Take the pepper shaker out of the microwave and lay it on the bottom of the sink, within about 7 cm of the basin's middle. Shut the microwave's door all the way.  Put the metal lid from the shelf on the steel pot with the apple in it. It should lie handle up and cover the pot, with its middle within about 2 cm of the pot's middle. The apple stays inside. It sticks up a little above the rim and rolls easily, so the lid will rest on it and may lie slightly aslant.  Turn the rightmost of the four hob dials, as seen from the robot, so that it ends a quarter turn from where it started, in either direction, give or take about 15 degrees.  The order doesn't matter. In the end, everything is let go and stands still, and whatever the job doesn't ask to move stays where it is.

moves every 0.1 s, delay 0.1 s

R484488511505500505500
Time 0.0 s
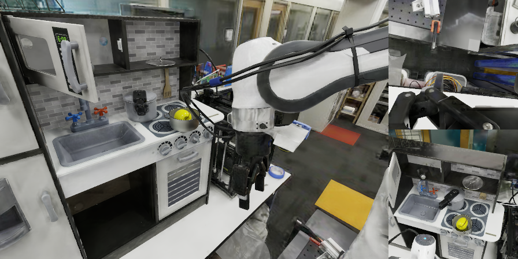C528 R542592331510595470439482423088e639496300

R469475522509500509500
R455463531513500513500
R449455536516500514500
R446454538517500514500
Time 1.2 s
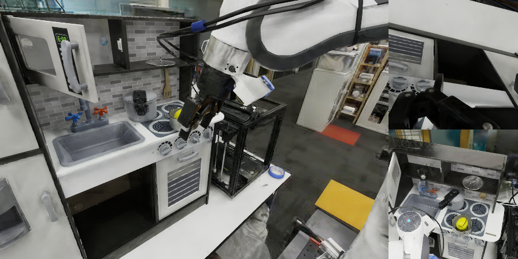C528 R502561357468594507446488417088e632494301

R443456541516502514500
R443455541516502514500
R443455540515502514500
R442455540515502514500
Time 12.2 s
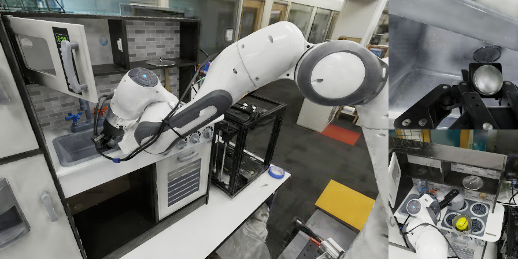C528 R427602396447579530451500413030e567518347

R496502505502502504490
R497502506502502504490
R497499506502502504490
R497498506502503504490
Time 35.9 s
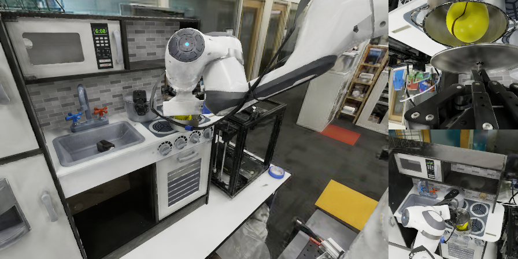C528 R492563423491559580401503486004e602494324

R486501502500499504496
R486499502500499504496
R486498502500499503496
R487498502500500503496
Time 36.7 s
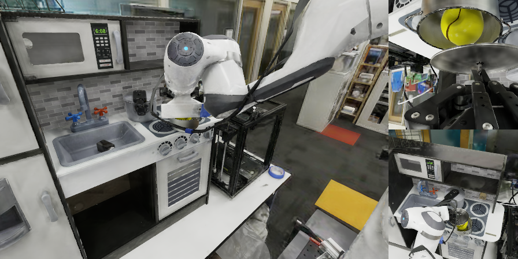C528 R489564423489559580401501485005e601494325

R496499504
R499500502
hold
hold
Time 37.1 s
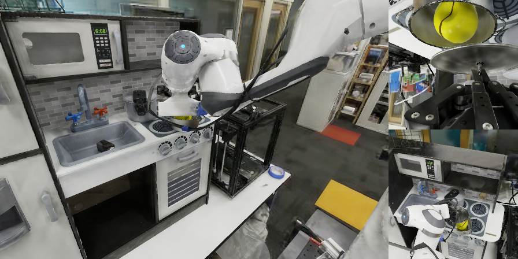C528 R488563424488559580401500486005e600495326

R502500498
R502500498
R502500498
R502500499
R502500499
R502500499
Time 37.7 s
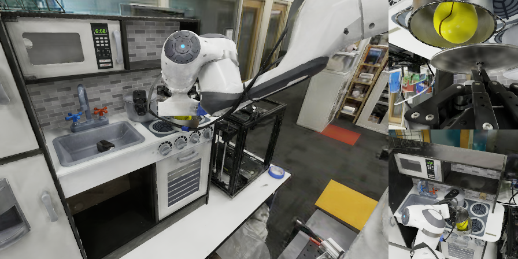C528 R488563424488559580401500486005e600495326

R502499499
R502499499
R502499499
R502499499
R502499499
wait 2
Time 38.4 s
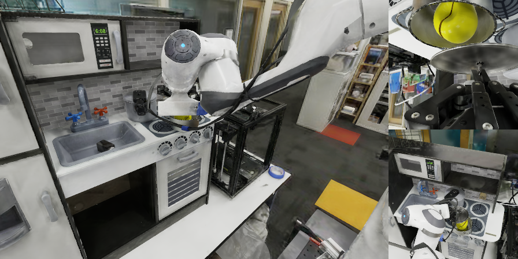C528 R488563424488559580401500486005e600494326

hold
R501501499
hold
hold
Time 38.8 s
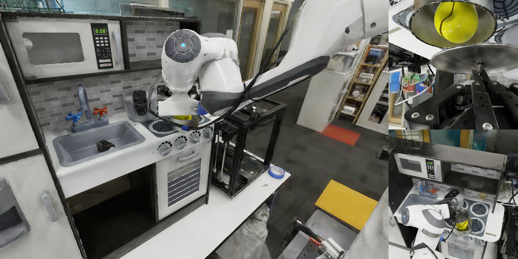C528 R488563424489559580401500486005e600494326

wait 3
R495513494
R489525489
R489524490
R489525494
R491523499
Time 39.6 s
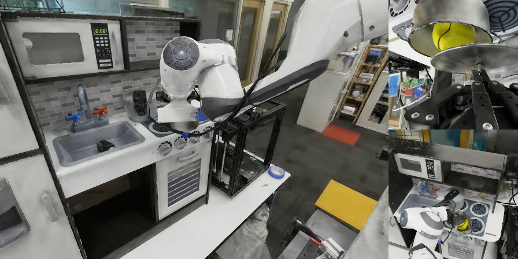C528 R487568420488561579401501484005e600495326

R498518505503501502496
R504514508503501502496
R509508511502501502496
R512505513502501503496
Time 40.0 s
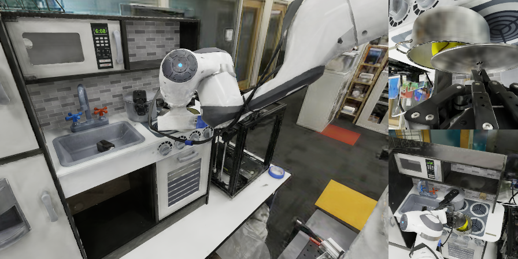C528 R488573420489560579401503485005e599495327

R514505512501501503496
R510504509
R508504506
R507502505
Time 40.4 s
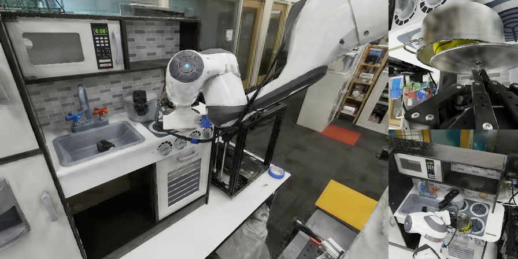C528 R491573423489560579401502485005e600495327

R508502506
R509503507
R510503508
R508503507
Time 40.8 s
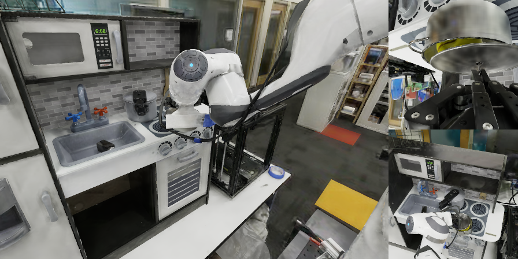C528 R494573425489560579401501485005e601494326

R505503505
R502503503
R500503502
R500503502
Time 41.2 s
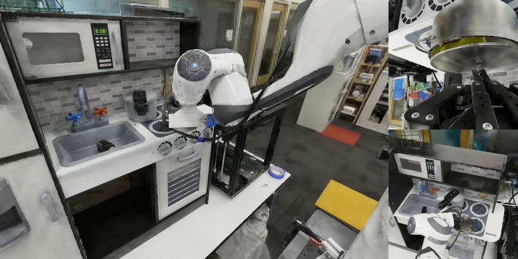C528 R495573425489560579401502485005e602494326

R500503502
R500503501
R499502500
R499502499
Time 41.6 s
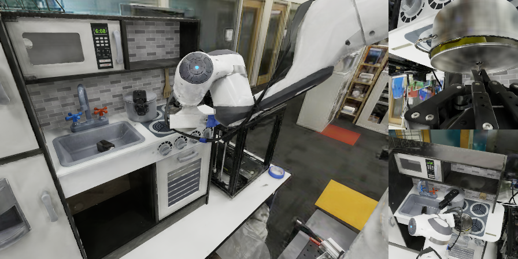C528 R495573426488559580401501485005e602494326

R498502498
R499502498500500500514
R499502499500500500508
R499500499500500500520
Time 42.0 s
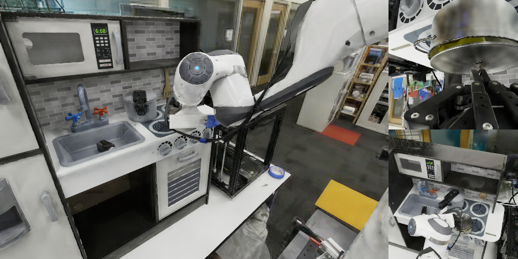C528 R495574425488559580401500485015e602494326

R499495502500500500510
R500495502500500500510
R500495503
R500495502
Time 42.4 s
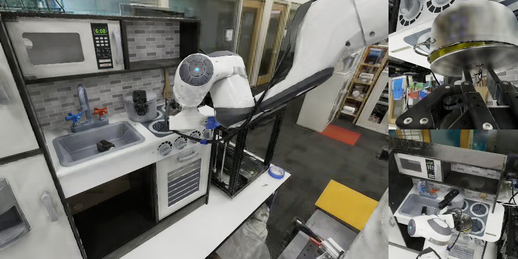C528 R495574426488559580401500485025e602494326

R500495502
R500495502
R500495502
R499495502
R499495501
R499495501
R499496501
R499498501
hold
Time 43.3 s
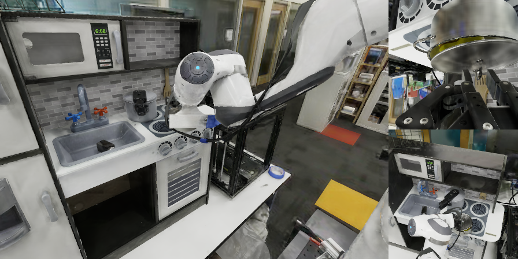C528 R495573426488558580401499485025e602494326

hold
hold
hold
hold
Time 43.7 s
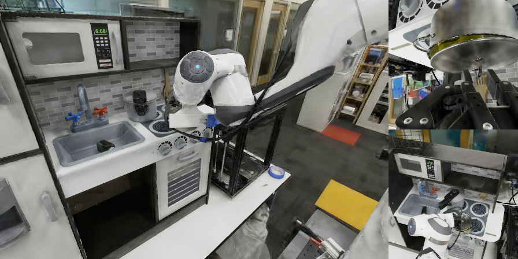C528 R495573426488559580401499485025e602494326

R502486500
R504470500
R519471498503499498500
R535477495506498498500
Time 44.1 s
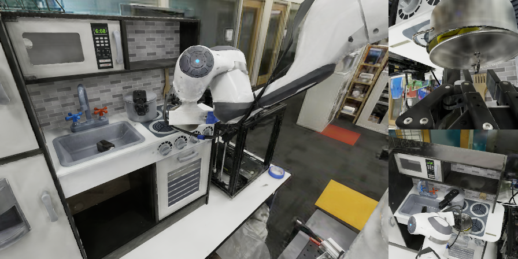C528 R494568426487559580401500484025e604494324

R548489491507497497500
R555499488507495497500
R558504486508494497500
R560506485508494498500
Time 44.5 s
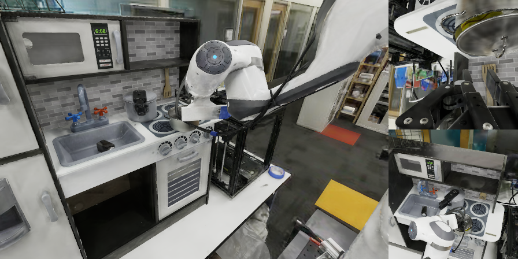C528 R506565426486555583402505481025e611492317

R545505486506496500500
R541513487506495500500
R538521489506494500500
R540529492506493500500
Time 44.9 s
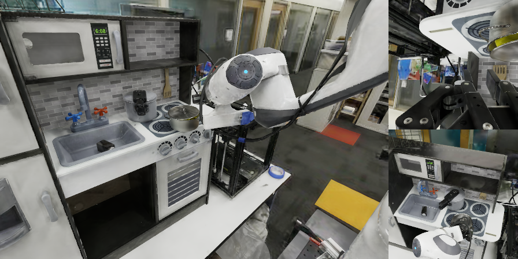C528 R517566424484550585403509477025e618492311

R535539495504493500500
R527545498503493500500
R519548499502492500500
R510537499500494501500
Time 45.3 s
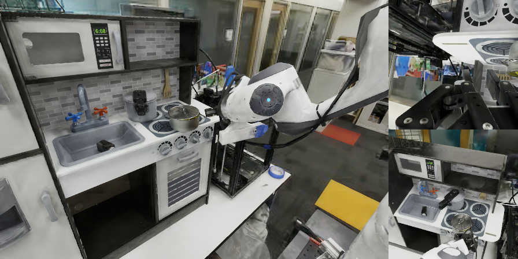C528 R526576424480546587405513471025e620492309

R506540501499494501500
R504543503499493500500
R504550504499492500500
R504541503498494501500
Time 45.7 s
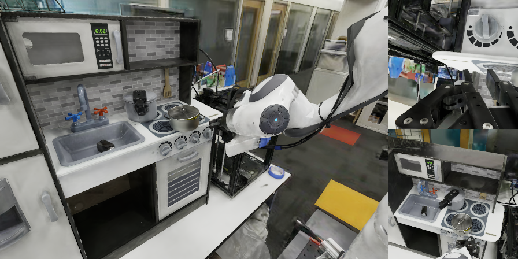C528 R529588426474544586408517464025e617492314

R501543504497492501500
R497541505497489501500
R495541506497487501500
R494533504497490501500
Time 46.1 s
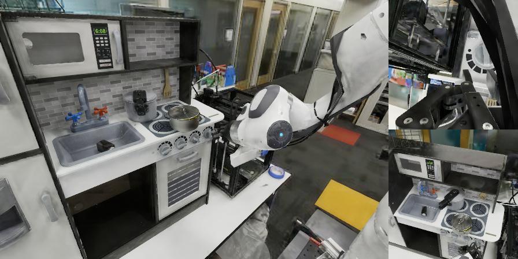C528 R531598427469545584411518457025e613492320

R489528506496491501500
R485522507496492502500
R483519508496492502500
R485518508496493502500
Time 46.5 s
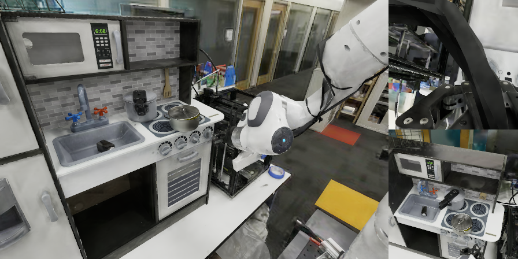C528 R529605430462546580416519449025e609493327

R489515505496495502500
R490512504496497502500
R490509503496498502500
R490507503497498502500
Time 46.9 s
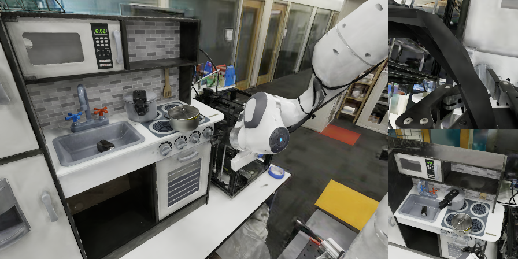C528 R527607433460546579417519447025e606494331

R490507504497498502500
R490507504497498502500
R492507503497498502500
R493507501497498501500
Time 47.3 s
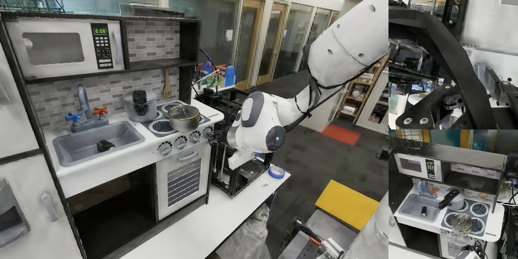C528 R525607435460546579417518447025e605495332

R495507499497498501500
R496506497497498501500
R497506497497498501500
R497505497497498501500
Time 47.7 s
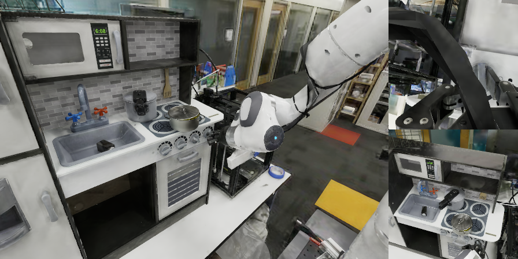C528 R524608435459547579418518446025e604495333

R497505497497499502500
R498503498
R498502499
hold
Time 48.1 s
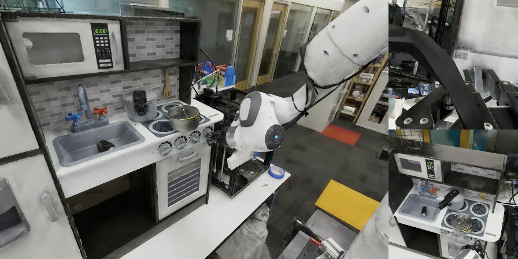C528 R524609434458548577418516445025e604495334

hold
hold
hold
hold
R501500500500500500475
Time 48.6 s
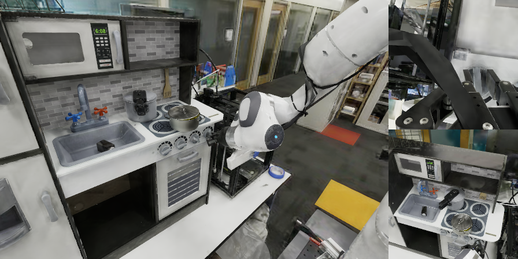C528 R523609434458548577418515445025e604495334

R501500500500500500475
R501500500500500500478
R501500499500500500488
R501499500500500500491
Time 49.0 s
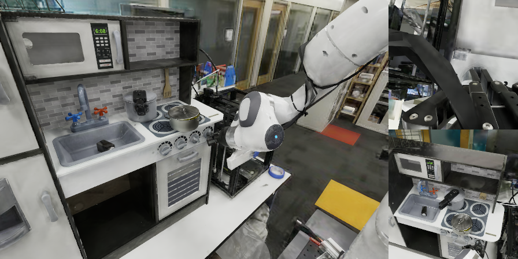C528 R523609434458548577418515445009e604495334

R501499500500500500491
R501499500500500500491
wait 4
R501499500506500493491
R502499500511500487491
R502499500516501481491
R502499500519501478491
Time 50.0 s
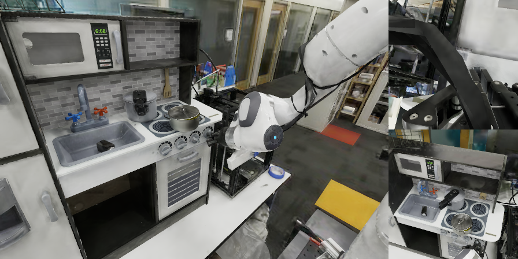C528 R523609435461547579420525445009e603495334

R502499500520501476491
R502499499520501476491
R502499499521501476491
R502499499521501475491
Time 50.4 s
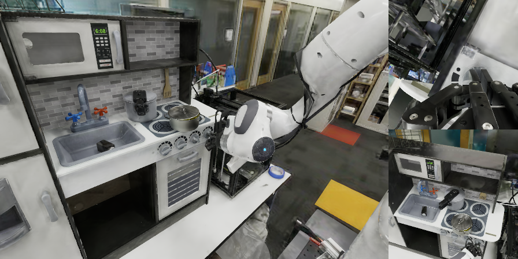C528 R524609435469539587428550452009e602496334

R502499499521501475491
R502499498520502475491
R502499498520502475491
R502499498520502475491
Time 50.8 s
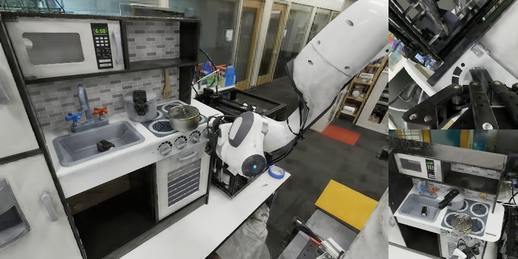C528 R524608435475529592440570462009e598496335

R502499498520502475491
R502499497520502475491
R501499497520502475491
R501499497520502475491
